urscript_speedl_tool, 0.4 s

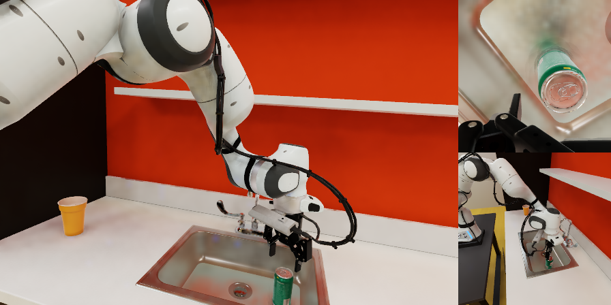R 184 424 650, 0 100 0, -64 0 77, 88. Camera 559, 1 17 99, 100 -6 0

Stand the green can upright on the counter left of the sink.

speedl(in_tool([-0.008, 0.001, 0.057, 0.00, 0.00, 0.00]), a=5)
rq_move(0)
